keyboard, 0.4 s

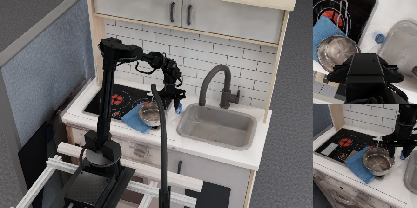R 44 873 1094, 3 100 3, 100 -3 8, 27. Camera 930, 0 62 78, 100 0 0

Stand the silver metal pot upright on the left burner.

> d1 f16 x12
